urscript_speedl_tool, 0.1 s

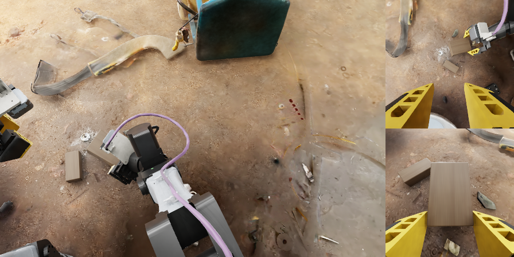R -196 698 261, -66 65 38, 47 -4 88, 69. L -361 499 233, 30 91 29, 71 -1 -70, 48. Camera 744, 0 89 45, 100 0 0

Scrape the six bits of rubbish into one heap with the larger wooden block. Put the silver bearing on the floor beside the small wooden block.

speedl(in_tool([-0.046, -0.001, -0.009, 0.04, -0.01, 0.00]), a=5) # right
rq_move(178) # right
speedl(in_tool([0.000, 0.000, 0.000, 0.00, 0.00, 0.00]), a=5) # left
rq_move(122) # left
